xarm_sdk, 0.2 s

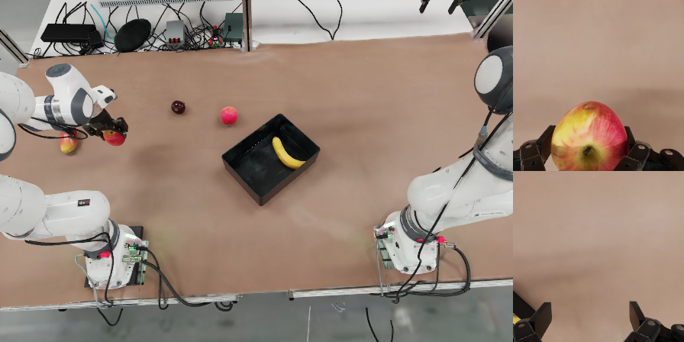R 579 -588 472, -5 2 -100, -6 -100 -1, 84. L 388 548 132, 1 0 -100, 10 -100 0, 72. Camera -249 9 1076, 44 -1 -90, -4 -100 -1
right.set_servo_cartesian([578.6, -587.6, 472.2, -179.1, 2.9, -3.6])
right.set_gripper_position(844)
left.set_servo_cartesian([388.3, 548.3, 132.4, 179.8, -0.7, 5.6])
left.set_gripper_position(722)

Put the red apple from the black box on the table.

left.set_servo_cartesian([415.5, 592.3, 78.0, 180.2, 0.2, 6.2])
left.set_gripper_position(316)
